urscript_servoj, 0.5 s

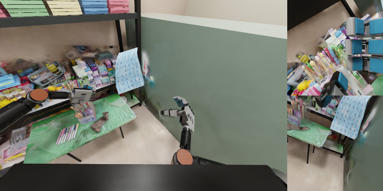R joints 116 -100 14 73 -67 -96 -38, 532 -169 320, 40 72 -57, -63 66 40, 140, tips -102 -33 150, -162 -198 129, -134 -218 125, -104 -235 124. L joints -142 -43 -38 69 -96 -42 -39, 722 509 314, 76 65 5, 65 -75 -11, 6, tips -99 74 130, -84 91 118, -54 98 107, -28 111 97. Torso joints 383. Base. Camera 127 -2 837, 73 0 -69, 0 -100 1
servoj([2.0274, -1.7372, 0.2447, 1.2729, -1.1658, -1.6836, -0.6599]) # right
rq_move(3) # right
set_thumb([-0.102, -0.033, 0.150]) # right
set_index([-0.162, -0.198, 0.129]) # right
set_middle([-0.134, -0.218, 0.125]) # right
set_ring([-0.104, -0.235, 0.124]) # right
servoj([-2.4818, -0.7530, -0.6640, 1.1962, -1.6690, -0.7407, -0.6788]) # left
rq_move(245) # left
set_thumb([-0.099, 0.074, 0.130]) # left
set_index([-0.084, 0.091, 0.118]) # left
set_middle([-0.054, 0.098, 0.107]) # left
set_ring([-0.028, 0.111, 0.097]) # left
set_torso([0.383])
set_base([0.000, 0.000, 0.0000])

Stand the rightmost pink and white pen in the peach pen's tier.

rq_move(1) # right
set_thumb([-0.102, -0.034, 0.150]) # right
set_middle([-0.134, -0.218, 0.126]) # right
servoj([-2.4277, -0.7743, -0.6795, 1.1609, -1.6904, -0.7075, -0.6092]) # left
rq_move(246) # left
set_index([-0.085, 0.092, 0.119]) # left
set_middle([-0.054, 0.098, 0.106]) # left
